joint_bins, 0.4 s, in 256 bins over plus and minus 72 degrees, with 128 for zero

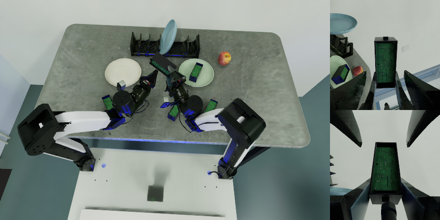R joints 45 97 31 85 13 -86, 342 -28 259, 82 49 30, -17 -29 94, 40. L joints -51 78 32 54 -22 -66, 310 29 266, 87 -48 8, -23 -26 94, 58. Camera -187 -29 920, 47 1 -89, 5 -100 2

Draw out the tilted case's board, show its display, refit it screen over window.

128 128 128 128 128 128 0 128 128 128 128 128 128 171
